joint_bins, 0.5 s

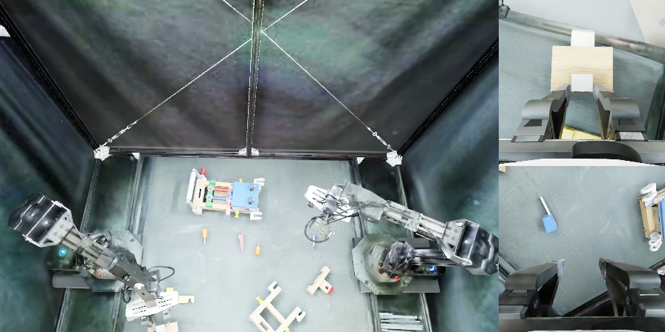R joints -31 -22 33 0 66 -92, 146 -222 184, 11 17 -98, 46 86 20, 40. L joints -28 -15 59 -43 32 -101, -204 266 73, -49 -13 -87, -26 96 1, 26. Camera -215 28 1236, 44 -2 -90, 1 -100 3

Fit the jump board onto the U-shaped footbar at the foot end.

151 125 129 126 112 192 168 134 88 123 124 168 127 49
